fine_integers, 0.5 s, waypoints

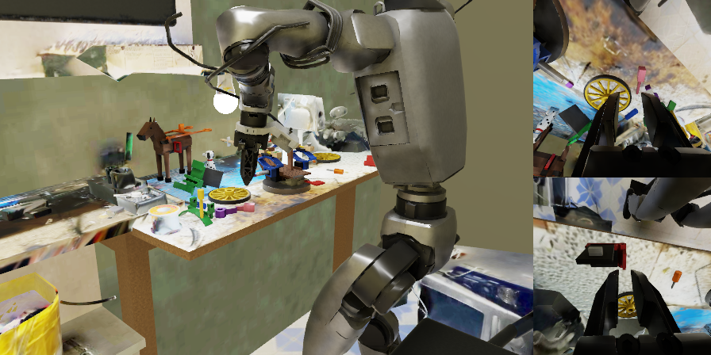R 168 -255 64, 0 4 -100, -19 98 4, 14. L 195 183 62, 11 5 -99, -62 78 -3, 26. Camera -363 749 302, 64 -71 -29, -74 -67 0
16833,-25525,6446,-2933,31186,685,1358,19543,18271,6242,-10037,28541,114,2559

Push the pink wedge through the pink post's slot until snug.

16839,-25504,6442,-2949,31193,680,1500,18278,18834,5557,-9542,28513,591,2648
